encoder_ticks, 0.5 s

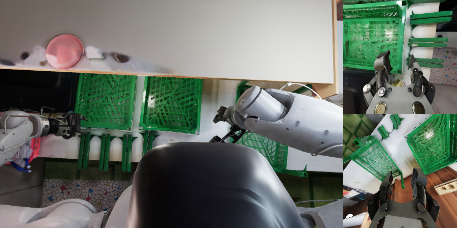R joints -120 50 130 -128 -45 -55 15, 292 -150 323, 1 10 -99, 58 81 9, 51. L joints 159 3 -121 -89 84 -35 36, 274 405 140, 14 -60 -79, -99 -6 -14, 49. Camera 181 28 1072, 17 1 -99, 5 -100 0
686,2620,3527,590,1533,1422,2224,51,3855,2077,666,1032,3001,1651,2453,49

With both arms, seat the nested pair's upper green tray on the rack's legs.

728,2699,3489,592,1467,1464,2128,50,3814,2125,744,1047,2989,1683,2464,48
